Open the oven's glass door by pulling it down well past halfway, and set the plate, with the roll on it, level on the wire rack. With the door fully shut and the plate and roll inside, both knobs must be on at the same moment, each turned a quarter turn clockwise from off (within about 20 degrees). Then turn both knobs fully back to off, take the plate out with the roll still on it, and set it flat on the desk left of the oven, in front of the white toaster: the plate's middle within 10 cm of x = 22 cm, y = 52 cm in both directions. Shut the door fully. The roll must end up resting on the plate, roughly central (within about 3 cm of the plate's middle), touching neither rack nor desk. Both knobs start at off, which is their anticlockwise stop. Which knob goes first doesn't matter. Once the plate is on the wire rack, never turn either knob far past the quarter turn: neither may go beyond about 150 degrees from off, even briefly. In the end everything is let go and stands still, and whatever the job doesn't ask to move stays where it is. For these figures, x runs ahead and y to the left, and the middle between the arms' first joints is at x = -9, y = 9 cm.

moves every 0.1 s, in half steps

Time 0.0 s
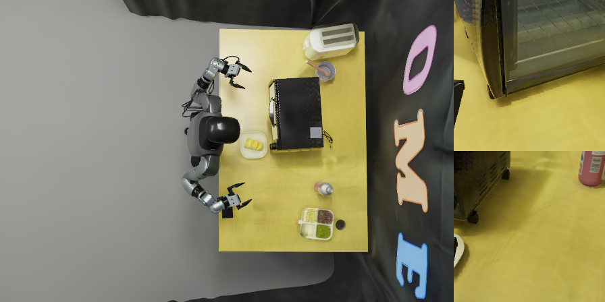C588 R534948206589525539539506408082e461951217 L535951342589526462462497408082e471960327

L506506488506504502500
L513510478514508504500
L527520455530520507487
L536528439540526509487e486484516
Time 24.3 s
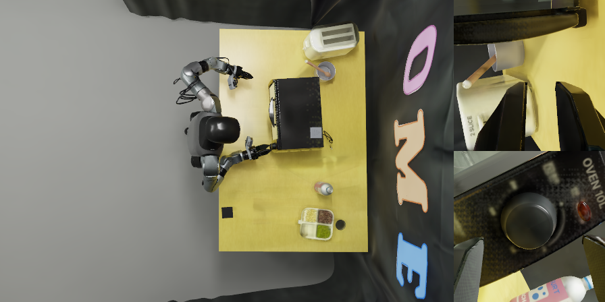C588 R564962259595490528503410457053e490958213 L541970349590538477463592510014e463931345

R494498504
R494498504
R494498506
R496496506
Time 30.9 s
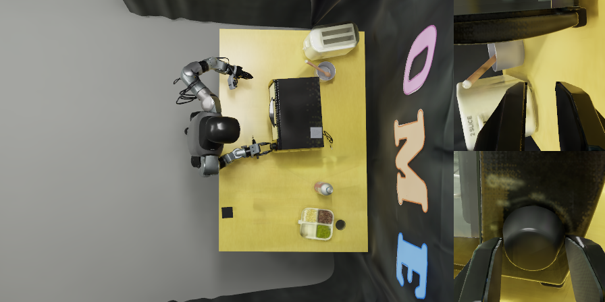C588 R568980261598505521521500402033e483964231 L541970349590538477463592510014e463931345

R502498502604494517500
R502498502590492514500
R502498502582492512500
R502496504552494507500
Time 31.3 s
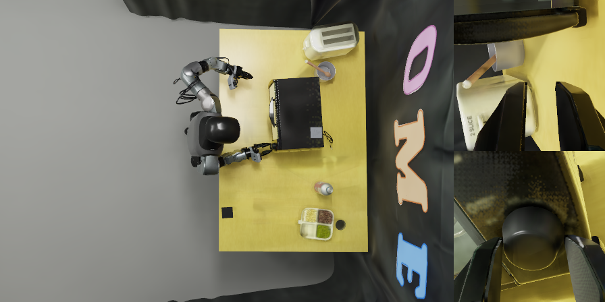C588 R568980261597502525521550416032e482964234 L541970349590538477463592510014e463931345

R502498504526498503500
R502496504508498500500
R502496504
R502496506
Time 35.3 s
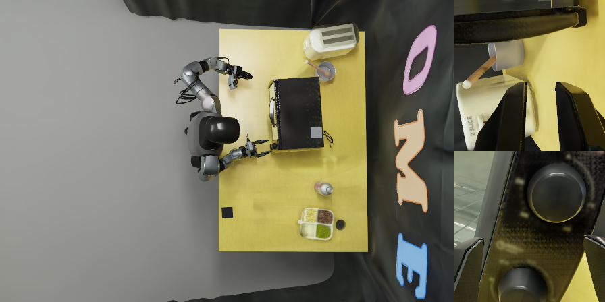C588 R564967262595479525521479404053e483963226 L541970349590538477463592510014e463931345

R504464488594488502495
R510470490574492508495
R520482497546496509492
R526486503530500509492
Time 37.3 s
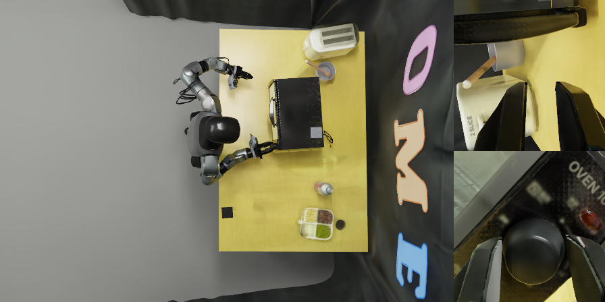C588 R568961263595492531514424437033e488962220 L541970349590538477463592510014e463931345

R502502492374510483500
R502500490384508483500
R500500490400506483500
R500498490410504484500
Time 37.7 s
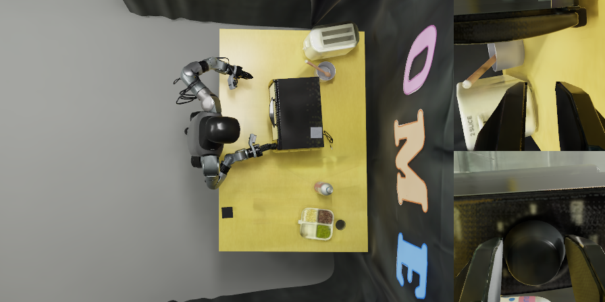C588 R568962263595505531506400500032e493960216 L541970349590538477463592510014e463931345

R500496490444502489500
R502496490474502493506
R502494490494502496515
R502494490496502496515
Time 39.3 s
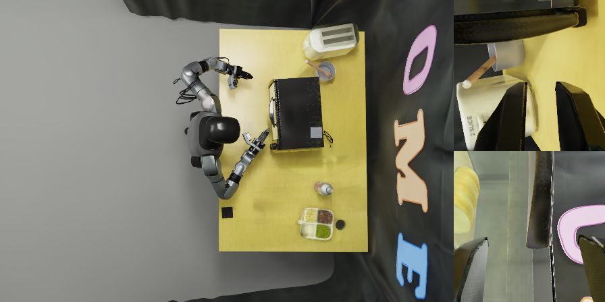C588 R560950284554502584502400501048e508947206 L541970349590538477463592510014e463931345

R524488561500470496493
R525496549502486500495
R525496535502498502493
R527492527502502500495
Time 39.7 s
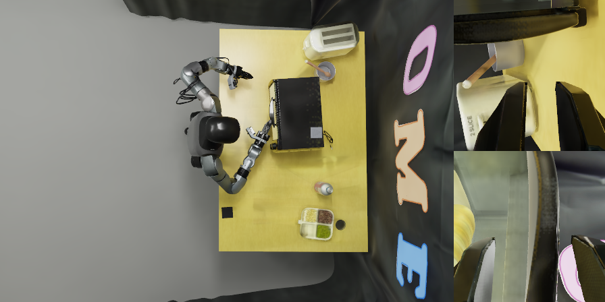C588 R562950294544503590502400502039e516948212 L541970349590538477463592510014e463931345

R522490513502502498492
R518488500502504496492
R512486494504502496492
R510488494504502498495
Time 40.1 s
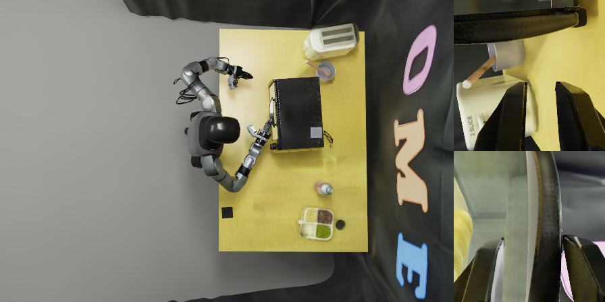C588 R563950295544502590502400501030e518948214 L541970349590538477463592510014e463931345

R510488494
R512490494
R510490496
R508492496
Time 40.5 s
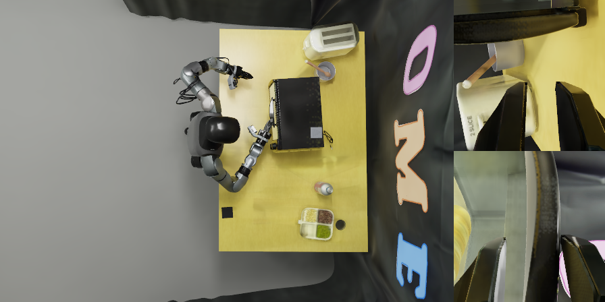C588 R564950295545502589502400501029e518948214 L541970349590538477463592510014e463931345

R504492498502502498495
R500494500502500498495
R500494500500500498492
R500496500500500498492
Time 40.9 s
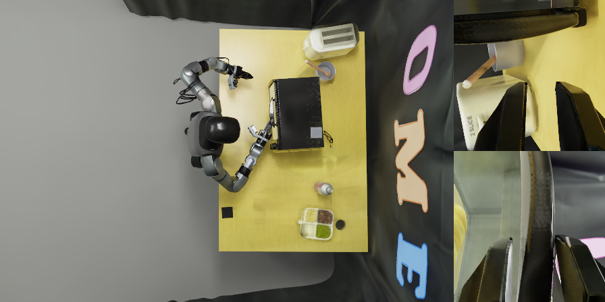C588 R565949295546501589501400500021e518948214 L541970349590538477463592510014e463931345

R500500500500500500492
R498502500500500500492
R498502500500500500495
R500500500500500500495
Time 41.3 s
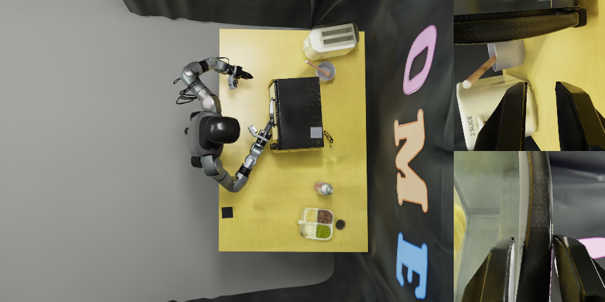C588 R565949295546501589501400500020e518948214 L541970349590538477463592510014e463931345

R500500500500500500506
hold
hold
hold
R490502500500500494500
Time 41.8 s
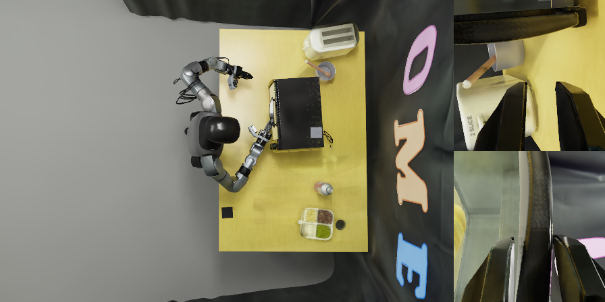C588 R565949295546501589501400500020e518948214 L541970349590538477463592510014e463931345

R480504499500500488500
R468506499501500478500
R462508499501500472500
R448514499499500462500
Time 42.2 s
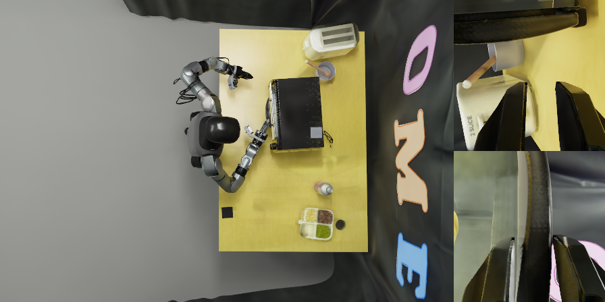C588 R559950294546493589488401498020e514950213 L541970349590538477463592510014e463931345

R438520498499498454500
R432526498499498448500
R430532498499500446500
R434540498499500444500
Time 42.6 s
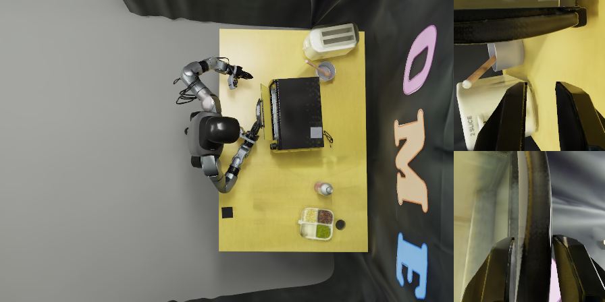C588 R548954294542479588460408497020e506955213 L541970349590538477463592510014e463931345

R436546500500500442500
R444542491499496454500
R448540483499494468500
R463524461498490502527
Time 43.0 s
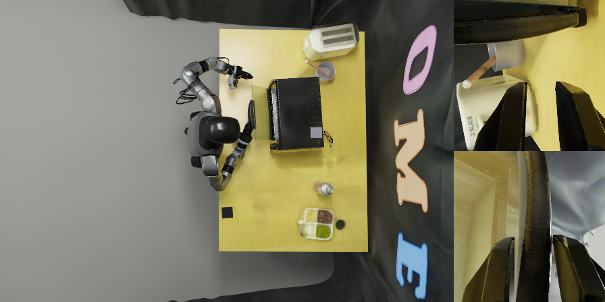C588 R540961291534470589440420496025e500957214 L541970349590538477463592510014e463931345

R480510439499490528527
R479508445495486548522
R479510461495486552508
R487518472489484552500
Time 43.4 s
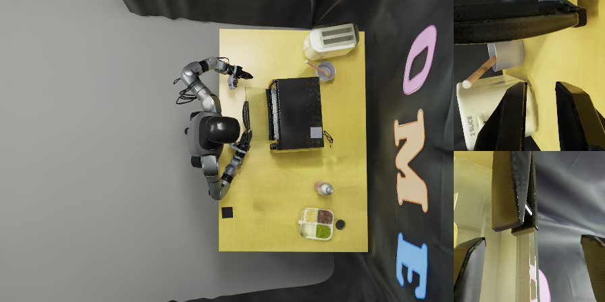C588 R537964281534484593460408498051e499949204 L541970349590538477463592510014e463931345

R493522474487482552500
R496530482483480548500
R494542490479478545500
R492562496473478541495 L500502486498506500500
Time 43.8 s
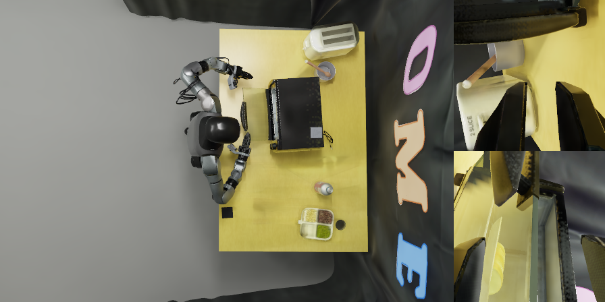C588 R537969278523503597484402507051e503943200 L541970349590538477463592510014e463931345

R490582496467478541495 L501500472498514500500
R490590496471482535492 L508502440498524500500
R492588498475486527492 L512500420500532500500
R496570498483494520492 L527502393500528502500
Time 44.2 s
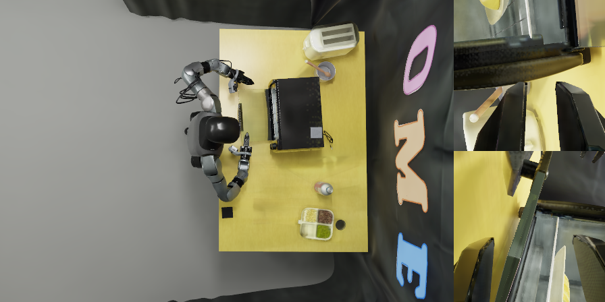C588 R536982278511522597500402522041e509944203 L543970339586538465465593514014e465933346

R498554496488496512493 L537504379500522502500
R498530496494498506495 L553502379500502504500
R498514496 L563506388502488508500
R494506498 L566508414504476512500
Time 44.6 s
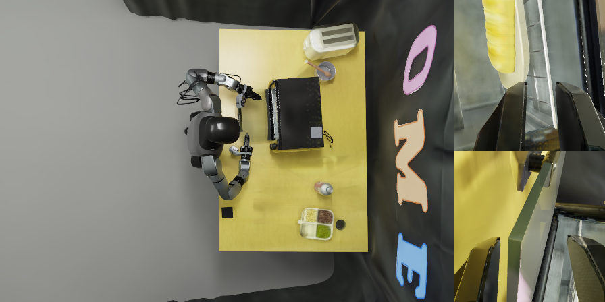C588 R536987278509526596502403526035e510945205 L554969319585539464464592514014e470943344

R496504500 L562510436504472514500
R496504500 L551514457506466518500
R496504498 L545514467505464520500
R498504500 L539510479505462520500
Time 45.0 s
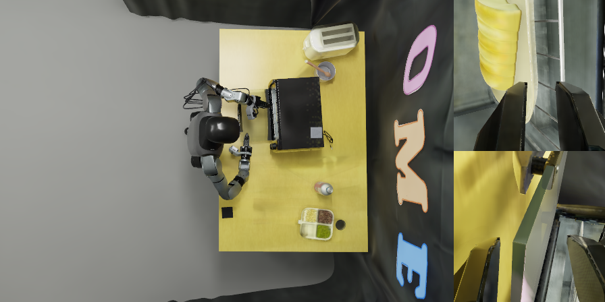C588 R536987278509526596503404526035e510945205 L565971312586548483452588506014e482958336

L534508485505462520500
L524506493506468516500
L518506496504476512500
L510502498504486506500
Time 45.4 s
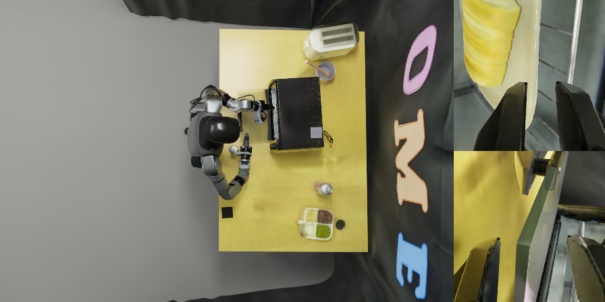C588 R536988278509526596503404526035e510945205 L569972311582557499443582497014e492964328

L506496496
L502492496
L502490494
L504490492
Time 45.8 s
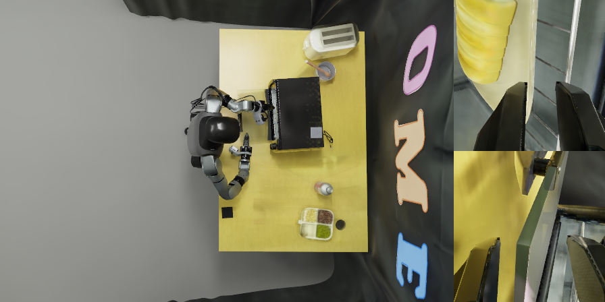C588 R536988278509526596503404526035e510945205 L569973311581558502442581497014e494965327

L504490492
L504490494
L502494496
L500496496
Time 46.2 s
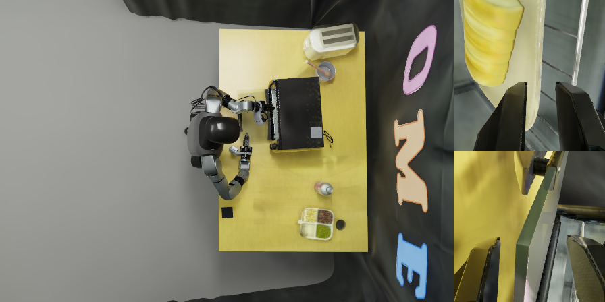C588 R536988278509526596503404526035e510945205 L569972310582557502443582498014e494965327

hold
hold
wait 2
L506506498
L512512498
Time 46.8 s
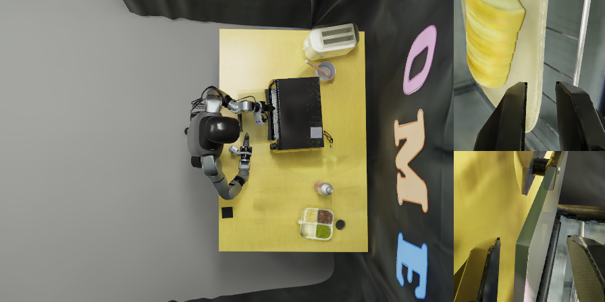C588 R536988278509526596503404526035e510945205 L570972310583556502444583498014e494965327

L520516499
L524520499
L524516499
L522514503
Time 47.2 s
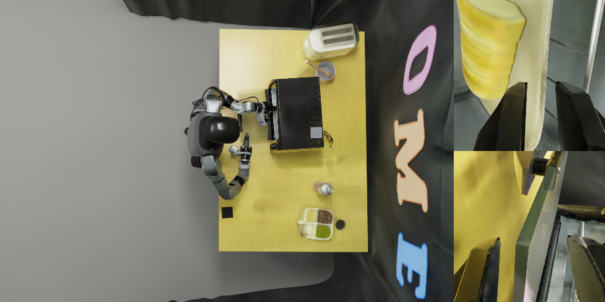C588 R536988278509526596503404526035e510945205 L574974310583556502444583498014e497965326

L518510502
L514508502
L510506500500502500495
L506506500500500502495
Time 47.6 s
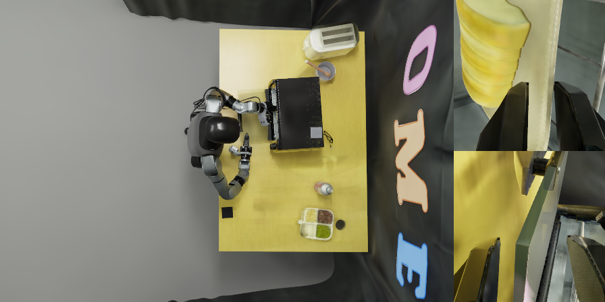C588 R536988278509526596503404526035e510945205 L576975310583556502444583498012e498965326

L502506502500500502495
L500506502
L498506502500500500492
L498504502500500500494
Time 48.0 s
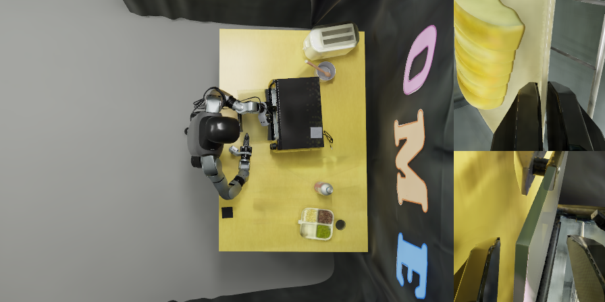C588 R536988278509526596503404526035e510945205 L576976310583556502444583498004e498965326

hold
L500500500
L498494500500500496500
L498490500500500490497
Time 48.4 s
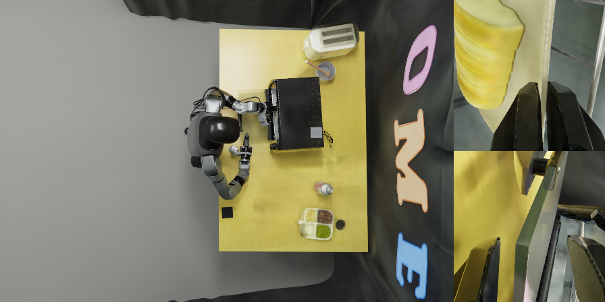C588 R536988278509526596503404526035e510945205 L576976310583556501444583498004e497965326

L496486500500500486497
L496482500500500484497
L492478500500500486497
L488474500500500490497
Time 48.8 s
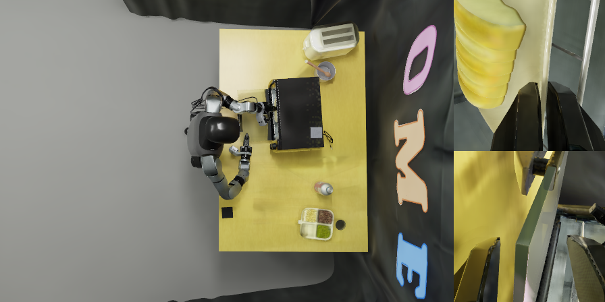C588 R536988278509526596503404526035e510945205 L574975310585552501448585498004e494965326

L480478501500508494497
L470484505500516496497
L456488509500526500497
L450480509498532498497
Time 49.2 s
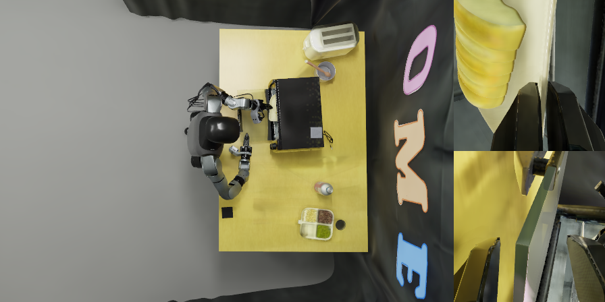C588 R536988278509526596503404526035e510945205 L566975312584554494446584505004e486961333

L438478514496538498497
L430476516494540498497
L421474522494546496497
L417472526494550494497
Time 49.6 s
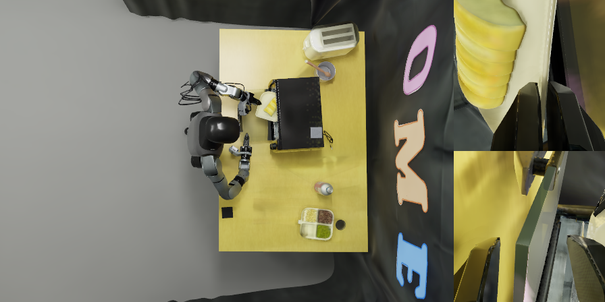C588 R536988278509526596503404526035e510945205 L551975317577558474446582519004e472945344

L419470538494544492497
L423470548494536492497
L432474562496524492497
L438478574498516496497
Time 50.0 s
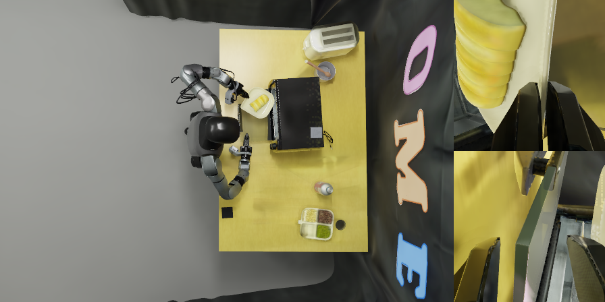C588 R536988278509526596503404526035e510945205 L536973326570557457451582528004e463928346

L450486591498506496497
L455492603500498498497
L467502609500478498497
L471514613500460498497
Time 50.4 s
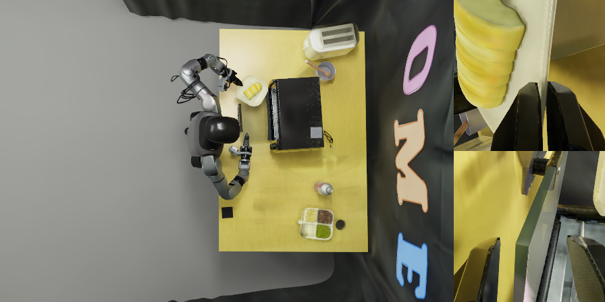C588 R536988278509526596503404526035e510945205 L528974342572557460449582527004e462925346

L483524614498448498497
L489530614498444498497
L509540608500450498497
L527544605500454496497
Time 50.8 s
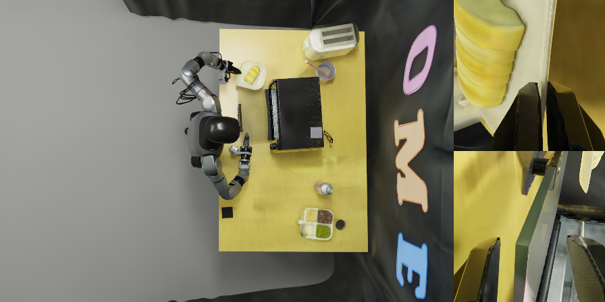C588 R536988278509526596503404526035e510945205 L527980358580557480445582513004e462930345

L542546589500462498497
L546548577500464500497
L550540559500468502497
L555530547500468504497
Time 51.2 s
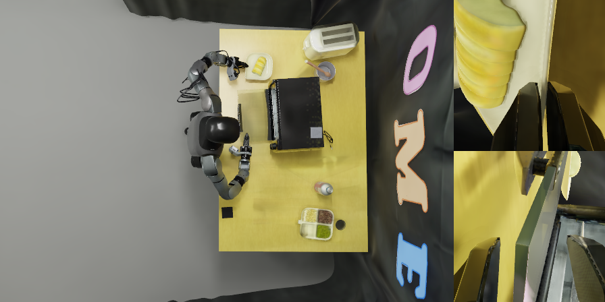C588 R536988278509526596503404526035e510945205 L539990369583556496444583501004e472939347

L551520537500472504497
L547516531500476502497
L529516523500484504497
L513518522500488504497
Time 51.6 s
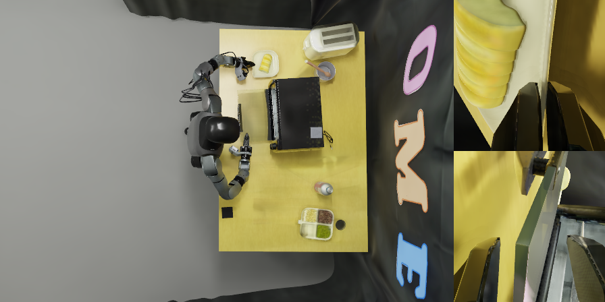C588 R536988278509526596503404526035e510945205 L546994372581559504441581495004e477944347

L502514518500492508497
L500510514500494508497
L496510512500496512497
L494512512500496514497
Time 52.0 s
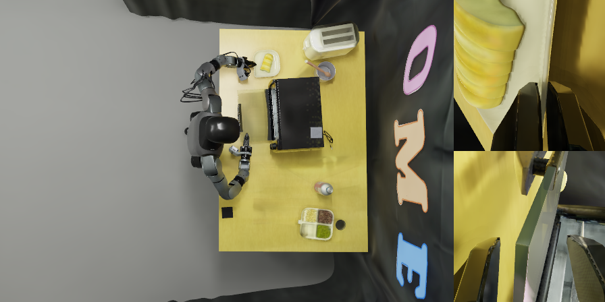C588 R536988278509526596503404526035e510945205 L548995373579561505440579494004e479945347

L490510512500496512497
L486510512500496508497
L486510510500496508497
L484510512500496508497
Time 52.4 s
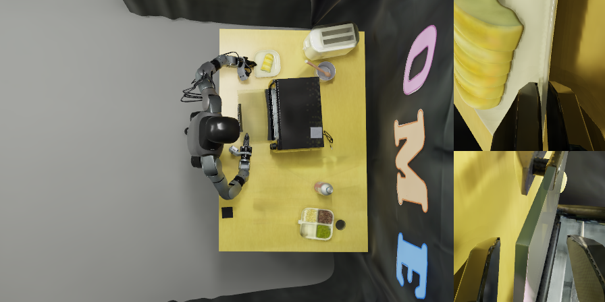C588 R536988278509526596503404526035e510945205 L549995373578562505438579494004e480945347

L486508512500496506497
L486508510500496506497
L488506508
L492504506
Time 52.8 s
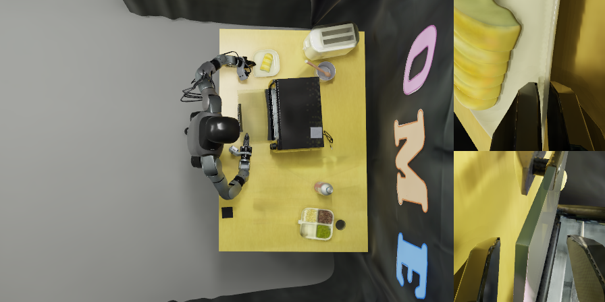C588 R536988278509526596503403526035e510945205 L547996373577564505437577493004e480945348

L496502504
hold
hold
R500486498502500496500 L502498502502500494514
R500474498504500492500 L504496502502500486506
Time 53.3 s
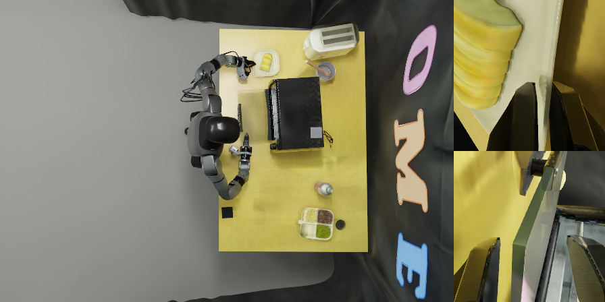C588 R535987278508526596503403525035e510945205 L547996374578562506438578493009e480945347

R502450500512504488510 L502494500502500482510
R502434500516506484510 L502494498502500482506
R510402502528520483511 L498494496500502486508
R516382504534532483506 L492494494500502490505
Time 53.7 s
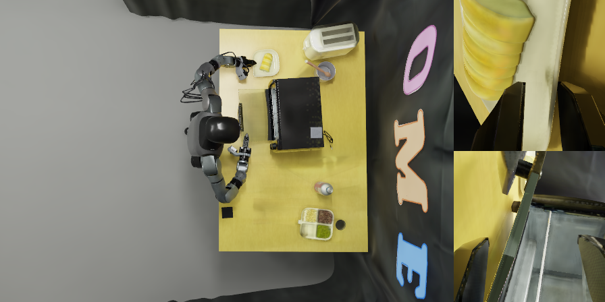C588 R535976277518516597498401517049e506943201 L547995374583555508445584493017e478945347

R536370507534542491508 L482492494
R556366507530546497506 L478490491
R578376508522548501507 L474482489
R590390504514548504500 L472470487
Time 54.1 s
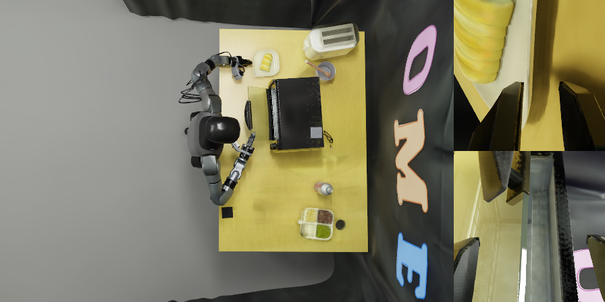C588 R545957279543503590500400503059e501943199 L540995374582557508443582494018e474943346

R594414502508544502500 L476454487498502494516
R594434500504540500500 L488440490498502490516
R580460498502530500500 L502434490498504486520
R568476494500524500500 L508438492500504486513
